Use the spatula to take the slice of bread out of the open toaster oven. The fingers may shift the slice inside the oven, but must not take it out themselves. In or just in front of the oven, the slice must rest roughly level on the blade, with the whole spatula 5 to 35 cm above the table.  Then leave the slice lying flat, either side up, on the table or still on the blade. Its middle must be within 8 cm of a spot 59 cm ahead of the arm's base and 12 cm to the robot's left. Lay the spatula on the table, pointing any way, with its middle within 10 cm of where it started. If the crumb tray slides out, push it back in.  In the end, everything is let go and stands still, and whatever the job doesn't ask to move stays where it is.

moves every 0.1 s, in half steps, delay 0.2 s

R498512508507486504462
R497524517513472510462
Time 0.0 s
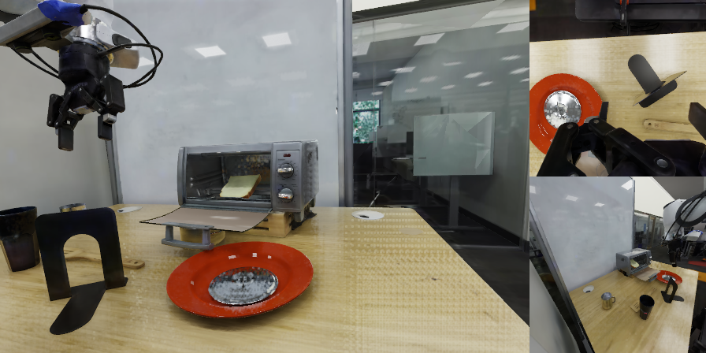C508 R424500358505595469405514528088e380396273

R493534524518460513464
R489538526520456517474
R489540526522454518483
R488538525524454519492
R488536525524452519500
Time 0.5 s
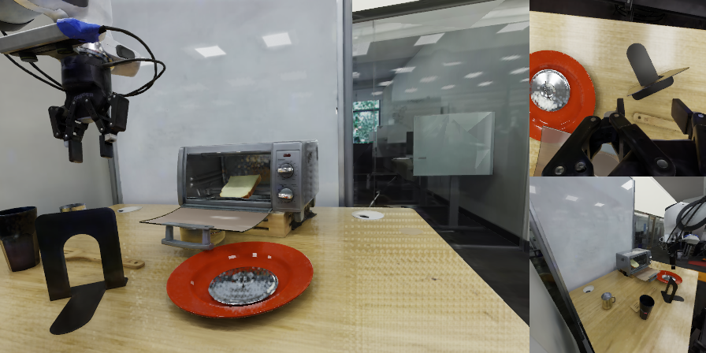C508 R424506363504597478400506507050e380396273

R487534527524452519500
R487534527525452517500
R487534530525452517500
R487536530525452517500
R489538531524452519500
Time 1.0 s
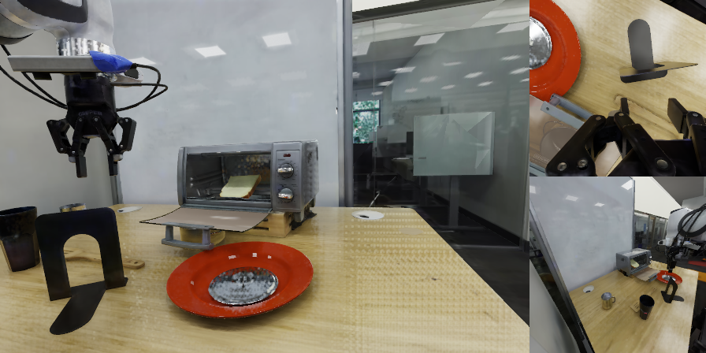C508 R422513367498600492403497478050e381396273

R491540532522452518500
R493540533523452516500
R491542534523452516500
R491542534523452516500
R494540534523452516500
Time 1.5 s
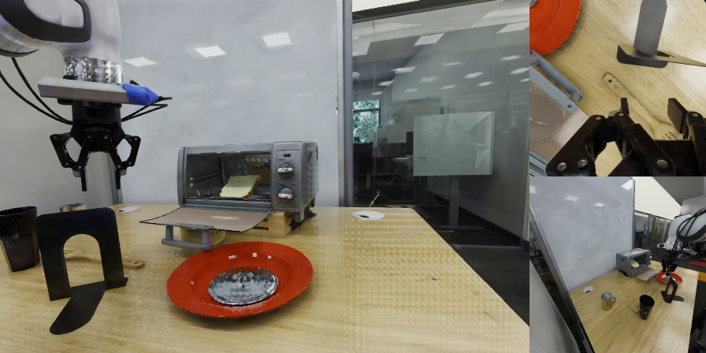C508 R420520372488599503414491449050e384396276

R496540535524452514500
R497540537524452514500
R497540540524452514500
R502526536518466508500
R505524535518470508500
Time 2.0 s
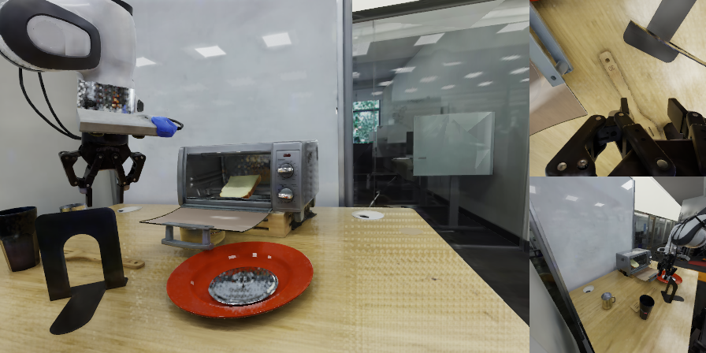C508 R417528376474596511434491425050e386397283

R503522534517470507500
R501520533517470507500
R503514527512478507500
R502512524510482506500
R501510522509482508500
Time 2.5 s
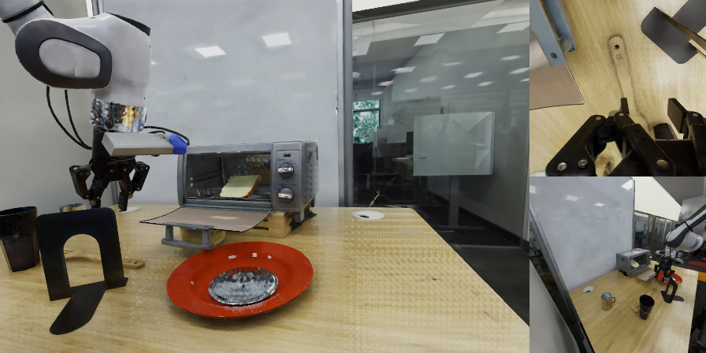C508 R417533379468594514449496414050e388399290

R500510523511480509500
R499510522510478511500
R500510521510478511500
R502506517507484508500
R504500514505490507500
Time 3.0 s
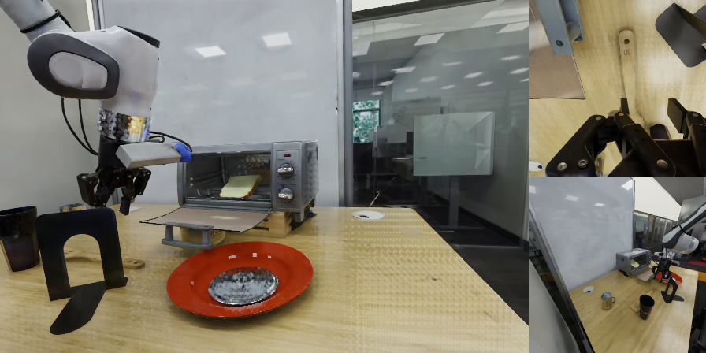C508 R416535382464592515459499409050e389401294

R505496512503494506500
R503492511504496505500
R502492508504498505500
R502492508504498505500
R501494505
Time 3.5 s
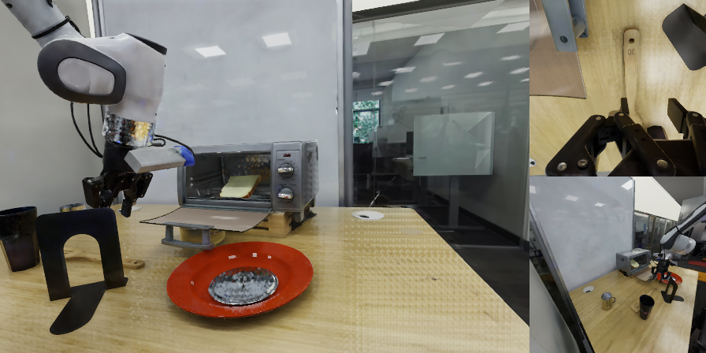C508 R417536383462591515462499408050e390402296

R502496504
hold
hold
hold
hold
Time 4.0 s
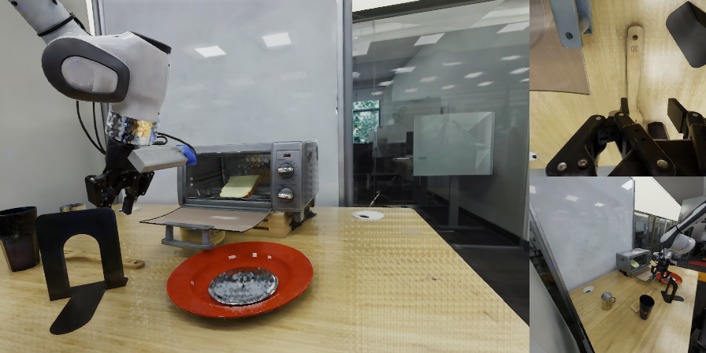C508 R417535383461590516462500407050e390402297

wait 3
R490528501
R482558503
R475582504
R480596502
R489596503499500495500
R496584502500500493500
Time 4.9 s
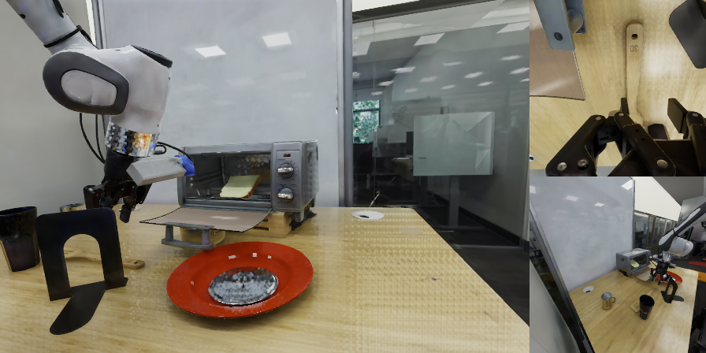C508 R414543384458589516462499407050e391404302

R502568504500502493500
R505552507501502494500
R507534508501502494500
R507528508501500494500
R508524507501500494500
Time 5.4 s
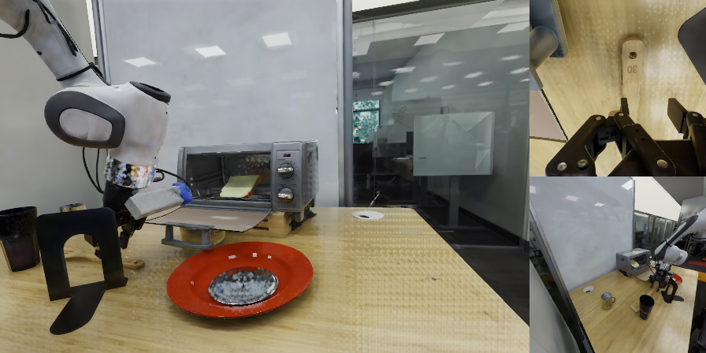C508 R412556383458590515462498407050e393409310

R508524507501500494500
R509526505501502494500
R509526505503502495500
R509526505503502495500
R510522503501502494500
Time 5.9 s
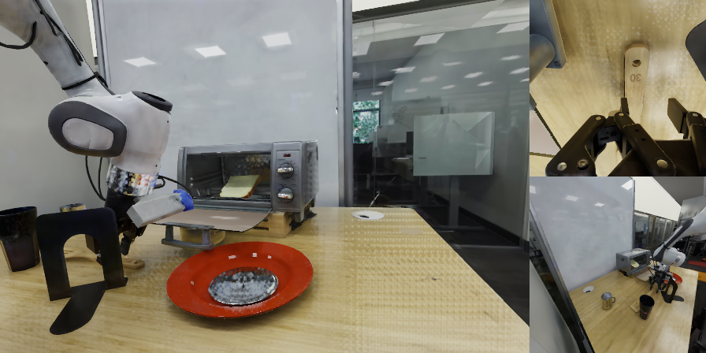C508 R412559383458589515463498407050e393411313

R508516502501500494500
R508516502501500494500
R508516502501502494500
R508516502500502493500
R508516502500502493500
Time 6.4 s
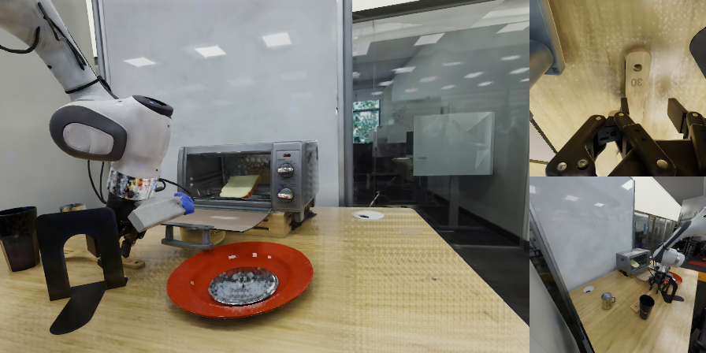C508 R412560384457589515463498407050e394411314

R508516502500502493500
R507516500500502493500
R507516500500502493500
R505514499499502495500
R502512497
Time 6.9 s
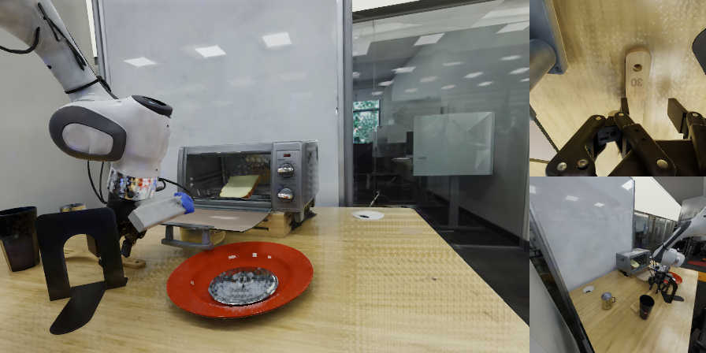C508 R413560384459590516462499407050e394412314

hold
hold
hold
R501498498500500500460
R499498497500500500460
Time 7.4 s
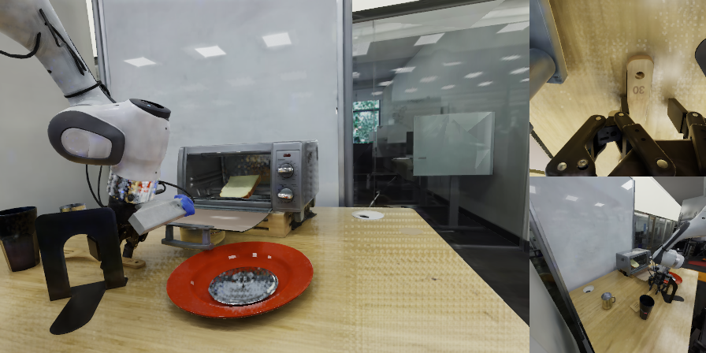C508 R413562384460590516462499407050e394412315

R499498497500500500460
R497496494500500500462
R497496494500500500472
R495498493498500499476
R495498493498500499476
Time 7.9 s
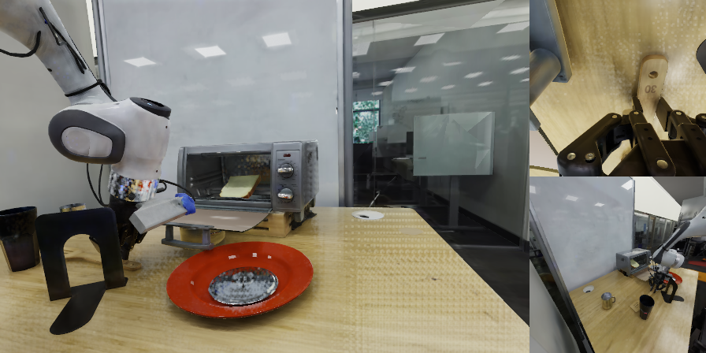C508 R414562385461590516462500408024e394412314

R495498493498500499476
R495498493
R495498493
R495498493
R495498493
R498458496498506499490
R497420501498510499490
R501380503498520499490
R503348502498526496490
R505330499496534495490
R505326491492540493490
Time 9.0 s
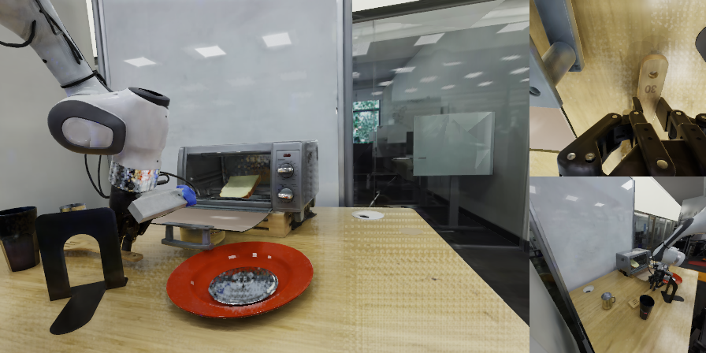C508 R416553388464591519454500411024e392408309

R505340480488542493490
R507356467484544491490
R514382452479544492490
R518400441476544493490
R522414434474544494490
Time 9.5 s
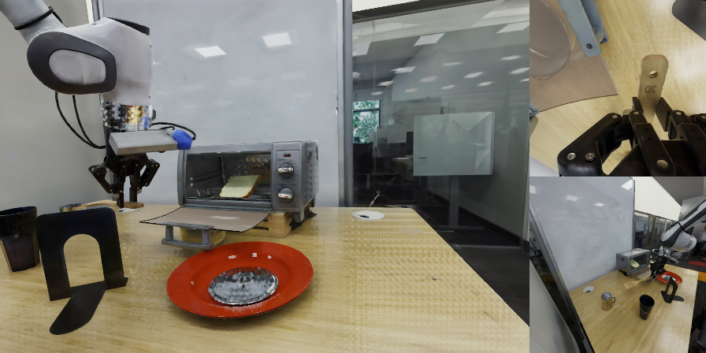C508 R421527390477595522431501427024e388400291

R528424433471544495490
R528428436471544495490
R532428442469544494490
R533426452470544492490
R532424461468544491490
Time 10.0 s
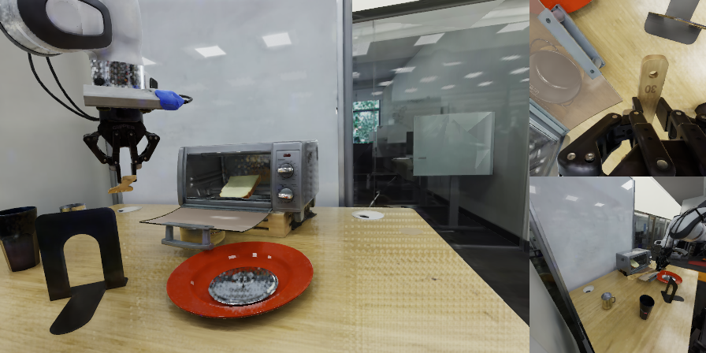C508 R427515383487598513414495450024e385397281

R532426470468544491490
R533426475467544490490
R533430482467546490490
R538432490465546489490
R542440499465546489490
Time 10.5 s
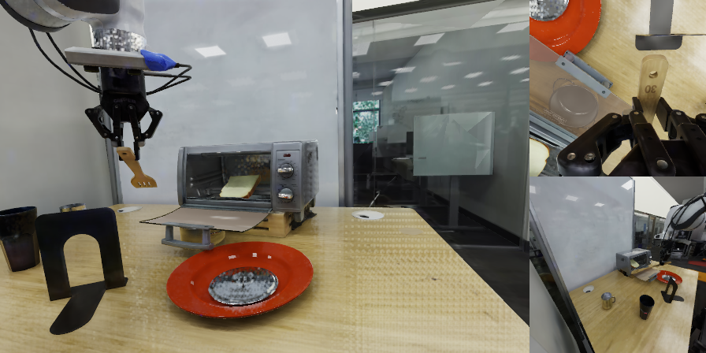C508 R431503380493600500403494476024e385397280

R547444507465546489490
R554448515464546490490
R561450519463548492490
R568452523464546495490
R569458524467542497490
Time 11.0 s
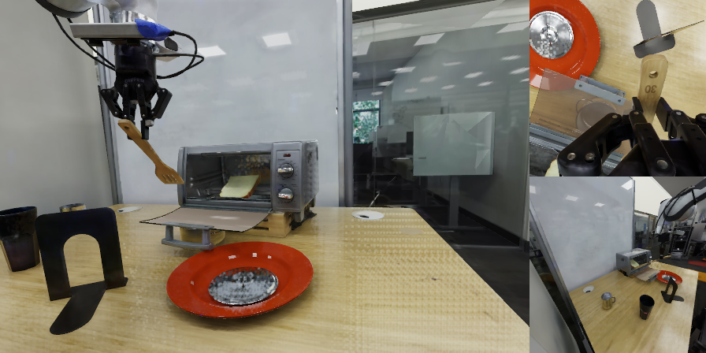C508 R437494383495599486400495505024e388399289

R564464521471536497490
R555468516475530499490
R544468512479526500490
R534468509483522502490
R527468504486520501490
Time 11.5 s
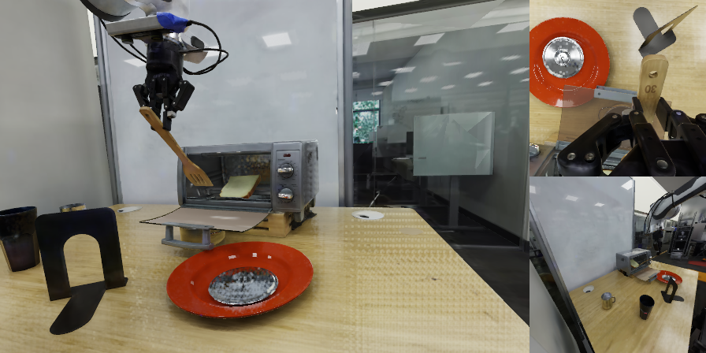C508 R446491389491596474403498524024e394405303

R523468500486518501490
R520468498487516502490
R520470498487516502490
R521470496488516500490
R516472493488514500490
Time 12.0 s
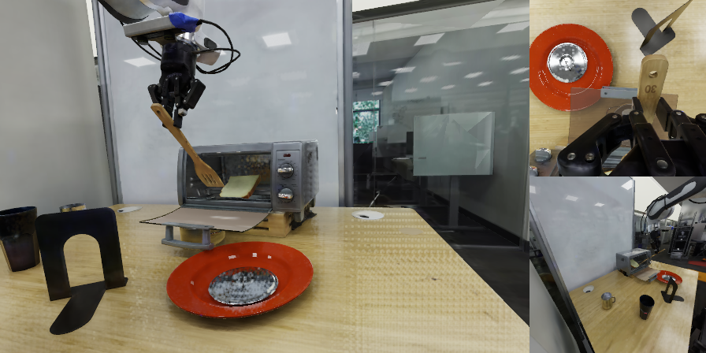C508 R450490392488595471405498532024e398410310

R509474489491510499490
R505474487491508499490
R503474483493508500490
R501472482493508500490
R502472480493506500490
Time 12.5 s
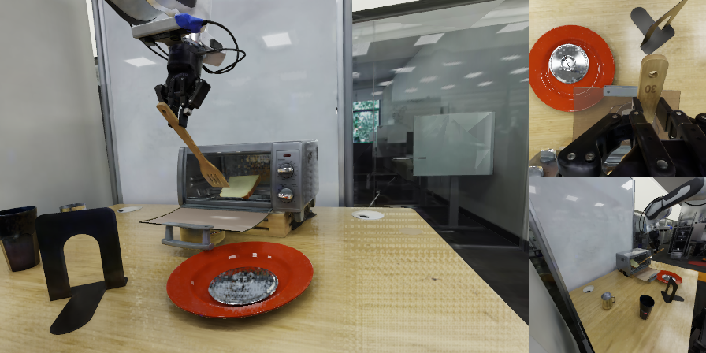C508 R452490394487595470406498534024e399412313

R501476482493506500490
R500486488
R499494495
hold
R497504501
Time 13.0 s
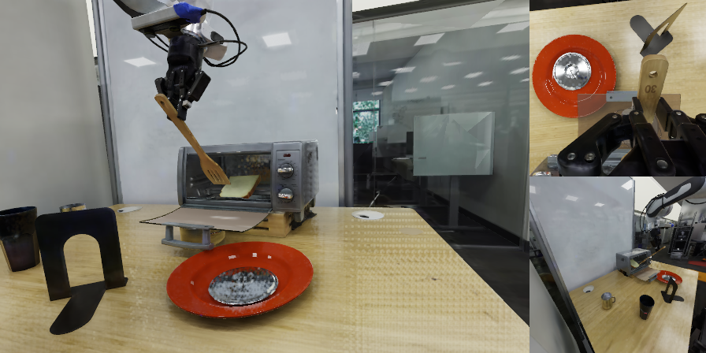C508 R453486391486594468407499538024e400412313

R497504501
hold
hold
hold
hold
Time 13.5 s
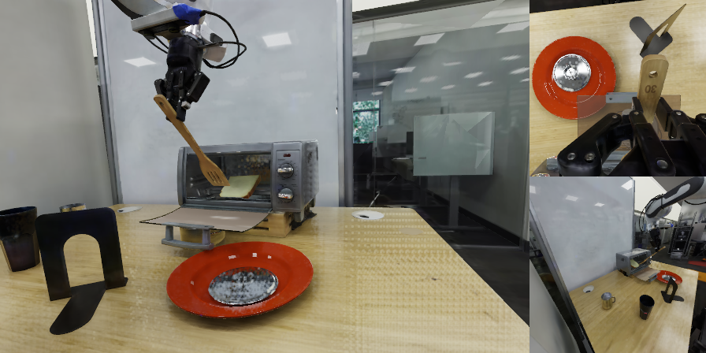C508 R452487391486593467407499538024e400414315

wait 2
R510500522496498502490
R521500547491498504490
R528508563485498505490
R537520572484498507490
R535534560488500505490
R534540550494500503490
R526530534
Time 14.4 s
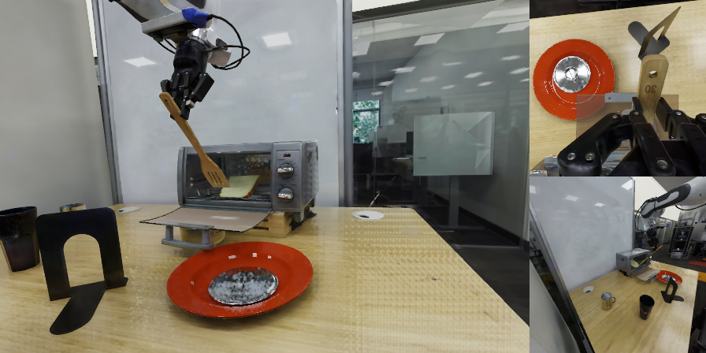C508 R454488398483589459407500538024e404424324

R518522520
R514516515
R512514512
R512514512
R512518512
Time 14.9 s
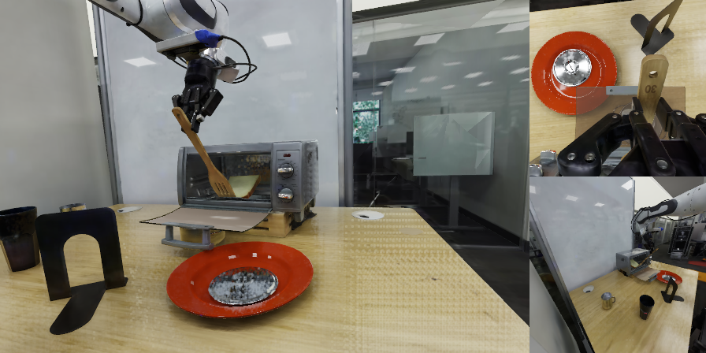C508 R456493402484589457407501537024e409435331

R510520511506500501490
R508524507510500499490
R508526507515500497490
R505526503519500495490
R498514496515500497490
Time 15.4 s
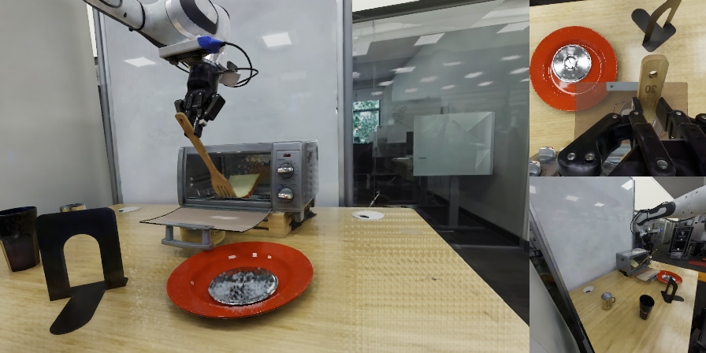C508 R458497404485590459407501537024e409435331

R492504490512500500490
R480498467515498497490
R473500447522498494490
R463502425528498491490
R454502404531498490490
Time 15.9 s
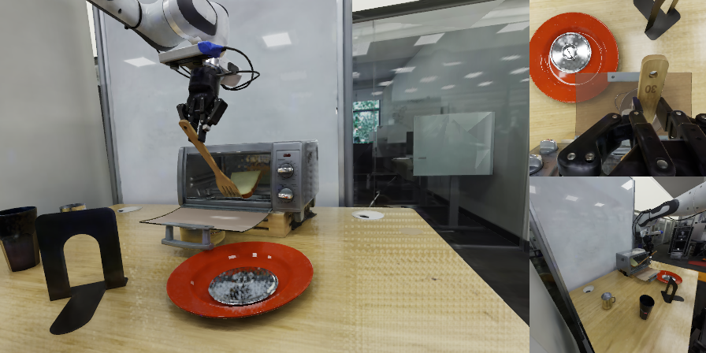C508 R459499404487593467407500538024e405425324

R449512389533498487490
R447528381530496488490
R446540383526496487490
R455538407518494489490
R463534425518494489490
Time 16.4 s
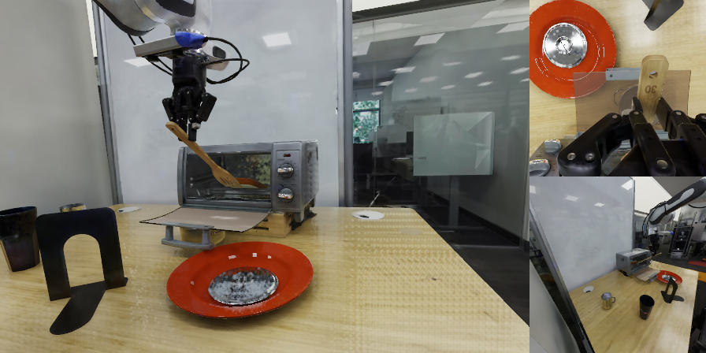C508 R454499393492599486408498539024e397407306

R472526442519494488490
R478524450517494487490
R482520455514494487490
R484516460512494488490
R486512464512494488490
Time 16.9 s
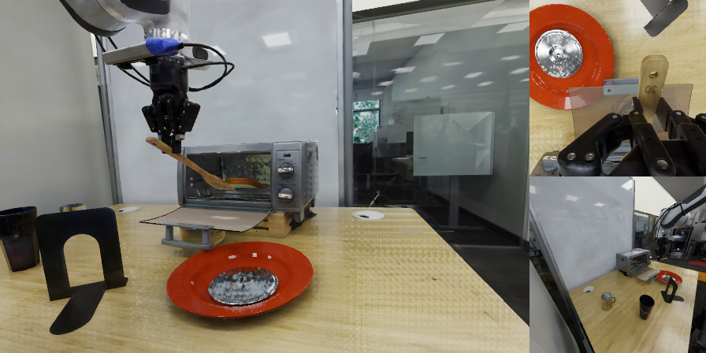C508 R450504384495600495408497540024e391400292

R489512468511492490490
R488512470511494490490
R489510471511492490490
R491508476508492491490
R493504480505492491490
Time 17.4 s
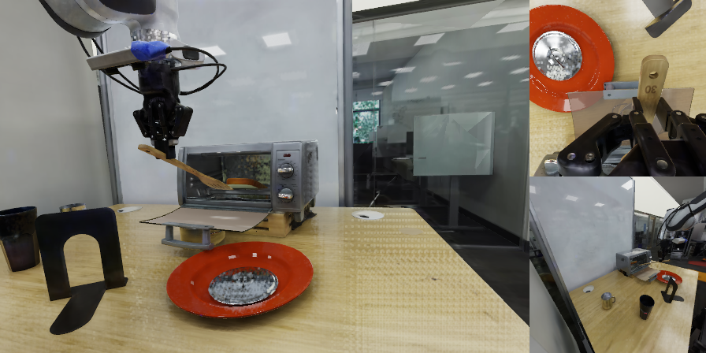C508 R448506381497600500408497540024e389398286

R496502484504492493490
R498502487504492493490
R499502490502492492490
R499502490502492492490
R497502489501492494490
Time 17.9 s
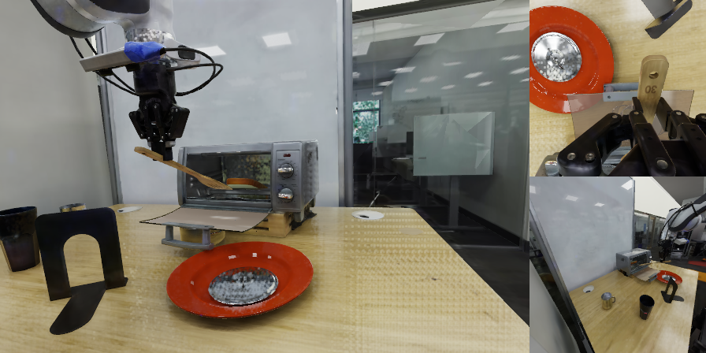C508 R448507380498600502408498540024e388398284

R495500493502494497490
R498498496
hold
hold
hold
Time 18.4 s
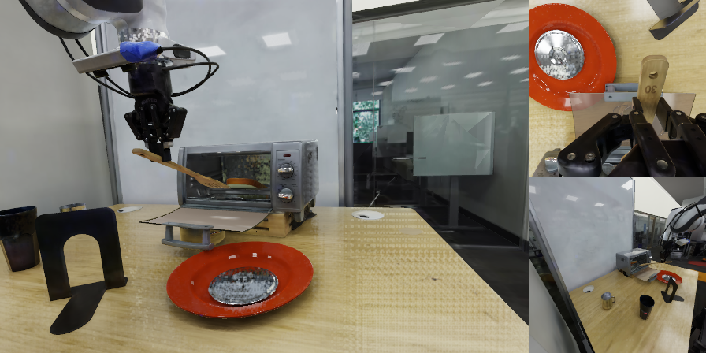C508 R447507378501600503407500537024e388397282

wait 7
R516516509
R529530514
R533534526
R534534536
R531528546
R527522553
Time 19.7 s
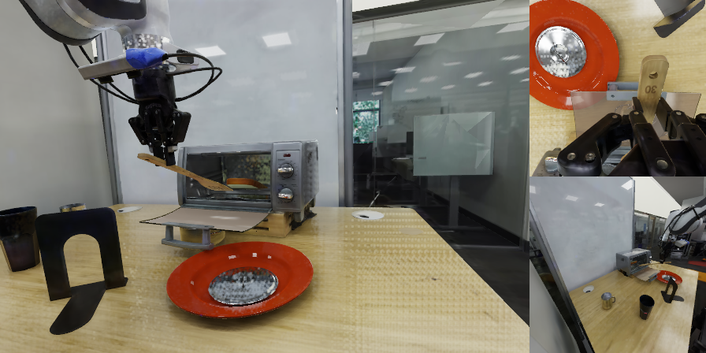C508 R450510380502600502407501536024e389398286

R525518556
R523514560
R521508563
R518502564
R517492566504502505490
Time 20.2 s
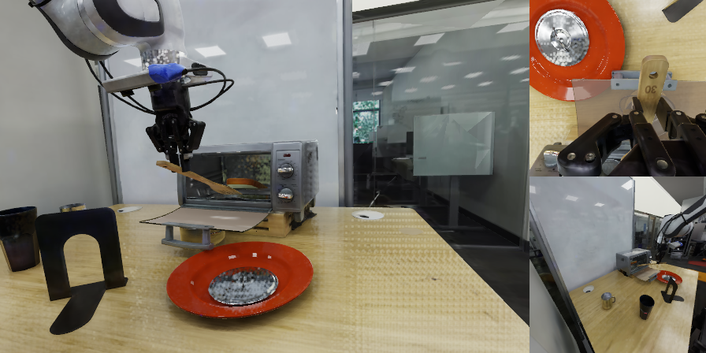C508 R455514388503600502407502536024e392401294

R516484565504502505490
R517488566503502506490
R516492567501500505490
R516504567500500507490
R516514567499500506490
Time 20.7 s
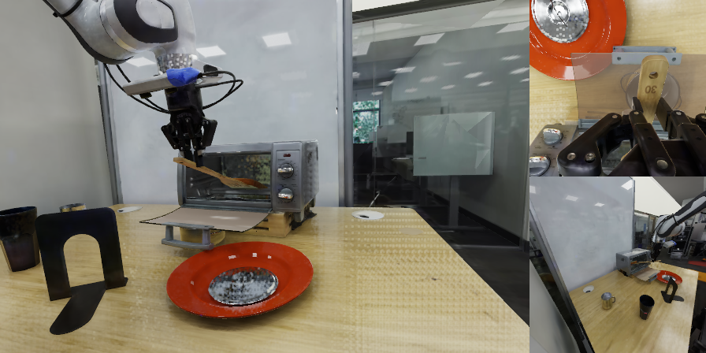C508 R460512399505600505407502536024e395405301

R517522563500502507490
R516526560500502507490
R515526557500502507490
R515526557503502506490
R515526557503502506490
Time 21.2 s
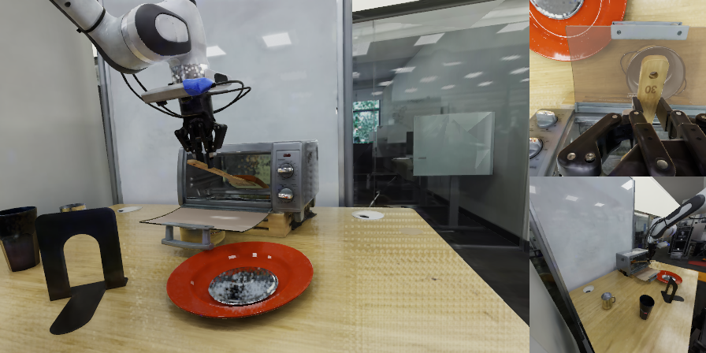C508 R463516409505600506407503536024e398410310

R517528558504502505490
R513518545504500505490
R509512533503500506490
R496504502509502505490
R485500478512502503490
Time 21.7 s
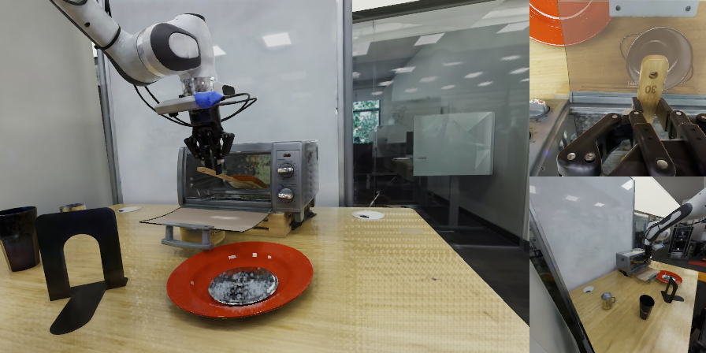C508 R466520416506600507407503536024e400414315

R475508455522502499490
R465514438530500497490
R457522426534500494490
R454526420536500493490
R450526411535500492490
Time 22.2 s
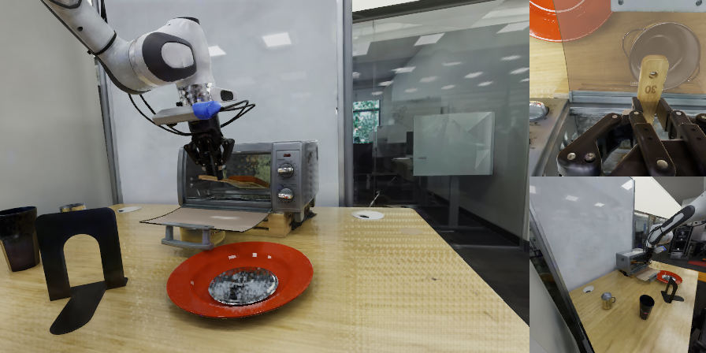C508 R466524412510598518407503536024e399411311

R449524401535502492490
R458510417524502495490
R461502412516502496490
R463494413511502497490
R464492414510502499490
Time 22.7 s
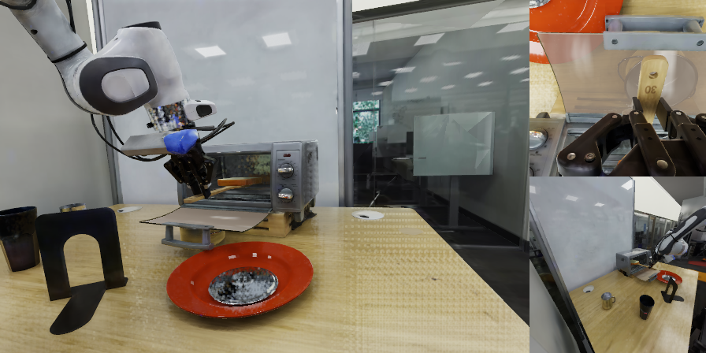C508 R459531400515592536407501536024e396405302

R470490432507500500490
R475488439507500500490
R477488447508500498490
R480490451506502497490
R482492455
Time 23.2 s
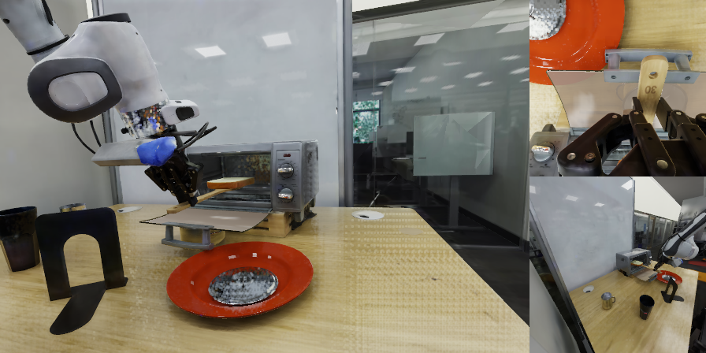C508 R454532389515590540407500536024e393402296

R485492461
R488492465504502500490
R489490468
R490490469
R491490472505502499490
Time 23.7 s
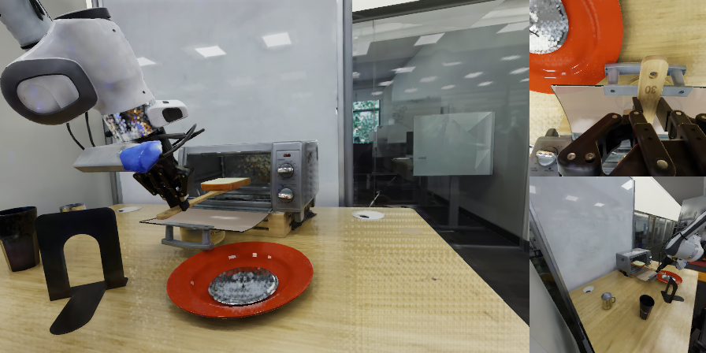C508 R452533384516590541407500536024e392401294

R492490474
R493488480
R496488486
R497488489
R499488490
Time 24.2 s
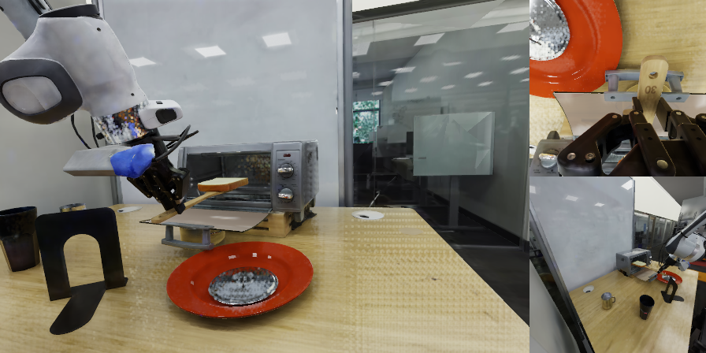C508 R451533381516589542407500536024e391400293

R499488490
R499490490
R497492494
R498496496
hold
